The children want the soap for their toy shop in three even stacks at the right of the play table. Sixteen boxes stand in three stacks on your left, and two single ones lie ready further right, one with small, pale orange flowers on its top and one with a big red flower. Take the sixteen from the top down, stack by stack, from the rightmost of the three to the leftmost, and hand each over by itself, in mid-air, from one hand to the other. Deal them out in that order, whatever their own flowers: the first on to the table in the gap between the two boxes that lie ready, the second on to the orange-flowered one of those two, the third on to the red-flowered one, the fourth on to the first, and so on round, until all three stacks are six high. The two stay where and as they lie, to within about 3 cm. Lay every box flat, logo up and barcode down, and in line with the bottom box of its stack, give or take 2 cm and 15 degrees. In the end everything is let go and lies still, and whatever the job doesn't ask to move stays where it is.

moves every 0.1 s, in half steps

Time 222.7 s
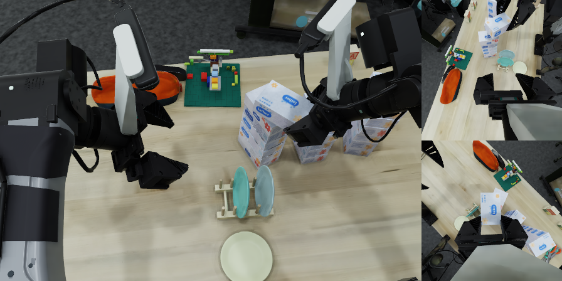C560 R538632340456582536563501577056 L486625323568569525533502406080

R575510545493598495490 L447504488497472492500
R572512536494598495490 L455504487497472490500
R566516526495598493490 L463506488495472489500
R553512516496582496490 L475510489493478491500
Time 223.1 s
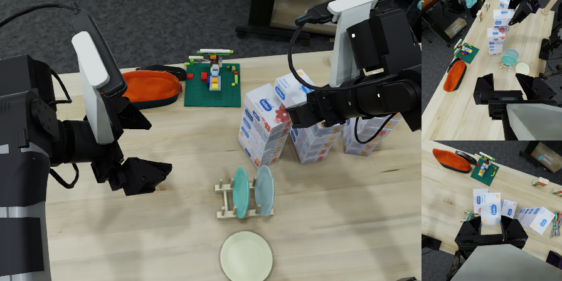C560 R545634346476585547591502542056 L478623321565566537546503412080

R547508515498568496490 L483512492493482491500
R539508512501546494490 L491516493491488493500
R529506507501528494490 L495518493491492495500
R524504505501514494490 L496518496493494495500
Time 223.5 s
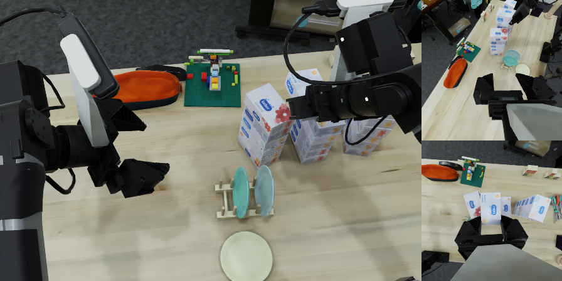C560 R549634347486585550598503522056 L477623321565565540551503414080

R520502502501508492490 L496518496493496495500
R516502500501506492490 L497518494493496495500
R516502502503504492490 L496514496494498497500
R512500501503504494490 L498508498
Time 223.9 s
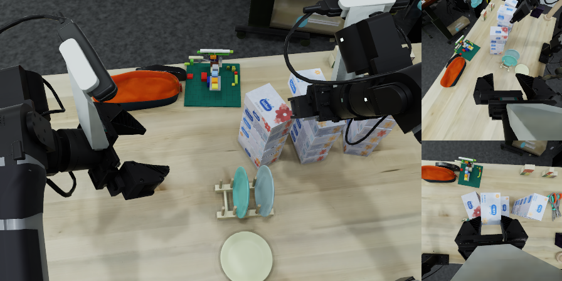C560 R550635348489585551598501519056 L477624321565565539552500415080

R508500499
R504500498
R502502496
hold
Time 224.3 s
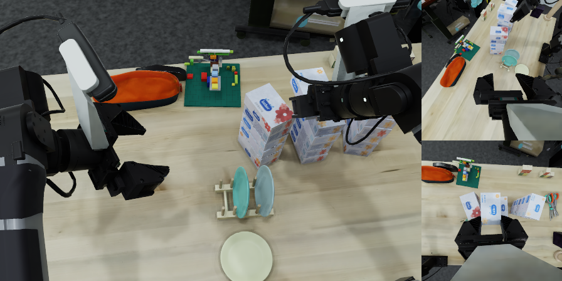C560 R551635348491585551598499518056 L477625320565565539552499415080

R500502496
hold
hold
hold
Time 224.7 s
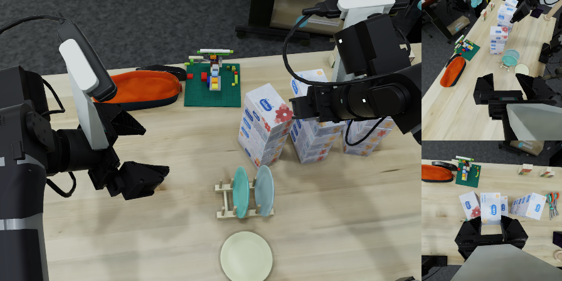C560 R551635348491586551598499518056 L477625320565565539552499415080

R500496498
R500494498
R498494500
R500494500
R498496500
hold
R519502508
R536508516
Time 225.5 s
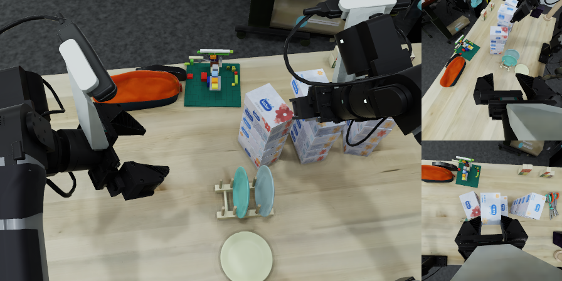C560 R552635348491585551598499518056 L477625320565565539552499415080

R556530522500496500490
R567550528500494500490
R548564518498490500490
R525568507496488500490
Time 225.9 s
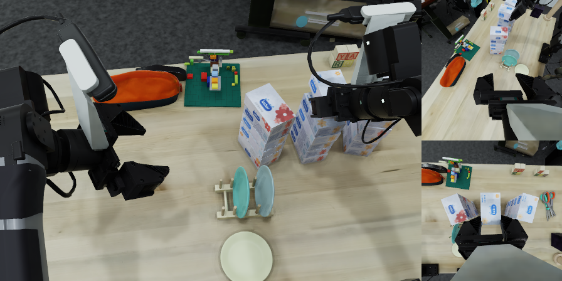C560 R562641352493584553599499515056 L477625320565565539552499415080

R502550498498488502490
R498534498498490502490
R498514500500494502490
hold
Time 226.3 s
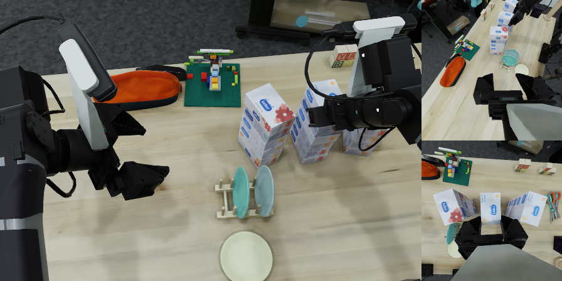C560 R563648352492585551598499519056 L477625320565565539552499415080

hold
hold
hold
hold
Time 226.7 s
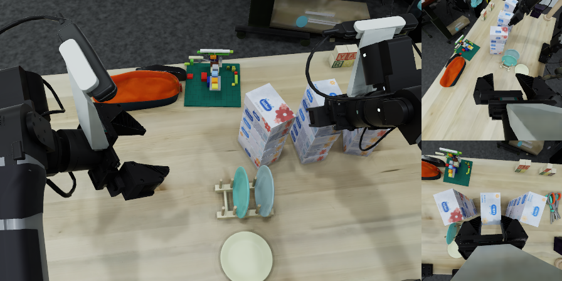C560 R563648352491585551598499519056 L477625320565565539552499415080

hold
hold
R500500500500500502529
R500500500500500500529
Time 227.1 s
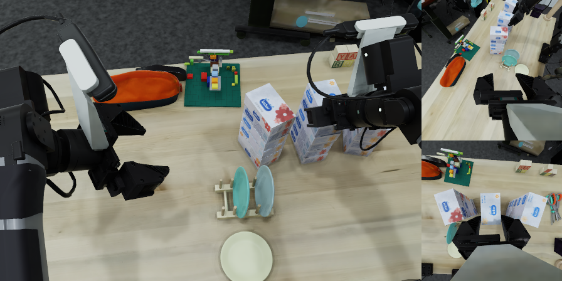C560 R563648352490585552598500520074 L477625320565565539552499415080

R500500500500500500518
R500504498
R503496494
R503484488
R506456468
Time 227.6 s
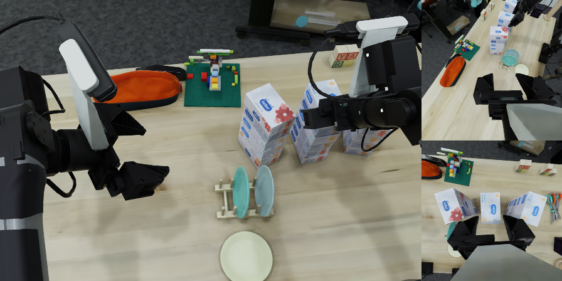C560 R563648350490586550598500520084 L477625320565565539552499415080

R509426455
R508400449508500503500
R506394444512500503500
R503422452510500503500
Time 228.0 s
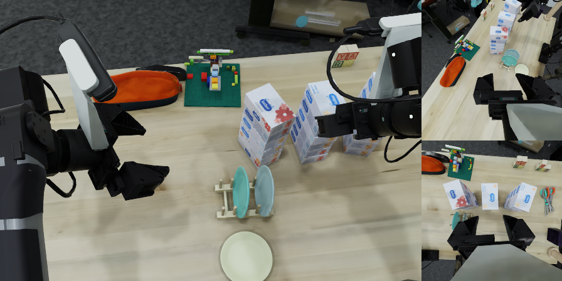C560 R565636340490586550598500520084 L477625320565565539552499415080

R500448468506500501500
R500472486
R496484498
R496486502
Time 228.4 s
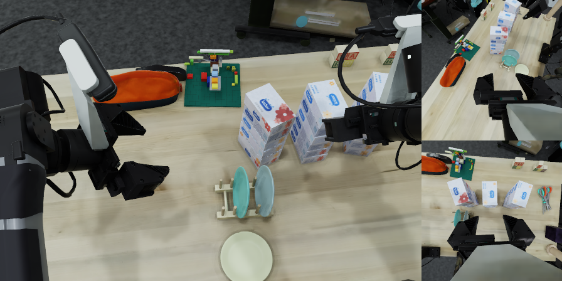C560 R566633336490585551598500520084 L477625320565565539552499415080

R494484501
R494484501
R494484501
R498488504
hold
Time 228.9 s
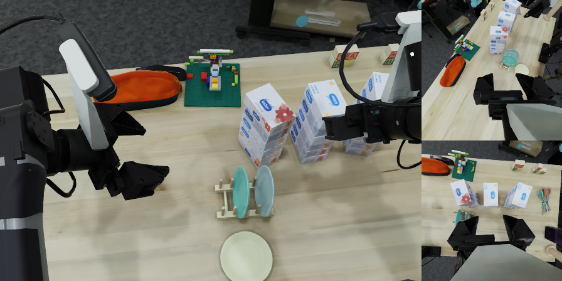C560 R565631336489585552598500521084 L477625320565565539552499415080

hold
R502504502
R502504502
R502504502
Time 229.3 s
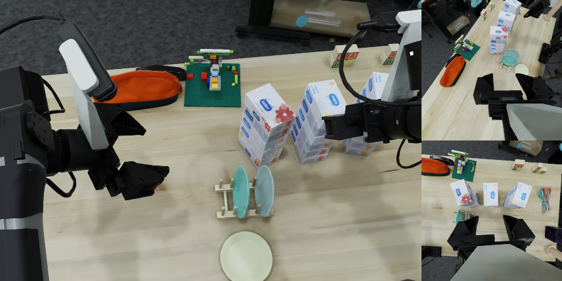C560 R565631336489585552598500520084 L477625320565565539552499415080

hold
hold
hold
hold
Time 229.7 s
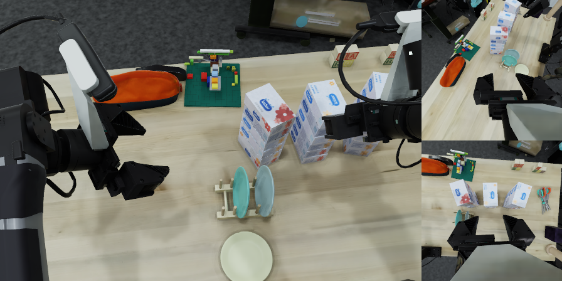C560 R565631337490585552598500520084 L477625320565565539552499415080

hold
hold
hold
hold
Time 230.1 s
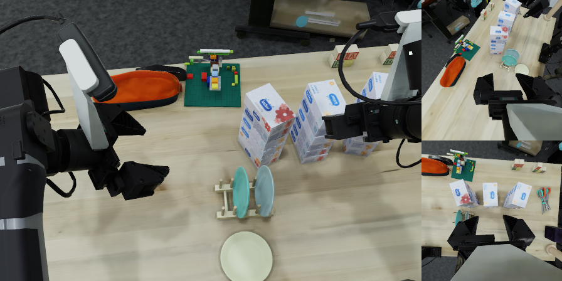C560 R566631337490585552598500520084 L477625320565565539552499415080

hold
hold
hold
hold
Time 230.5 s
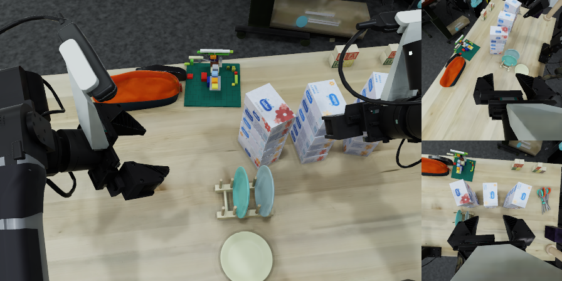C560 R566631337490585552598500520084 L477625320565565539552499415080

hold
hold
hold
hold
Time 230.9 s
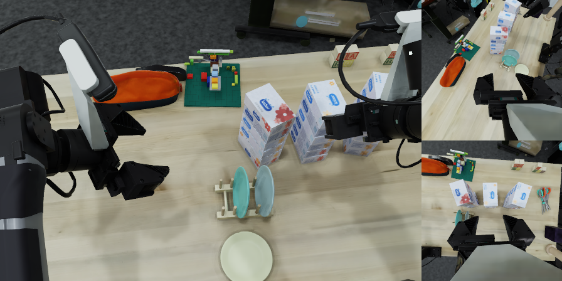C560 R566631337490585552598500520084 L477625320565565539552499415080

done
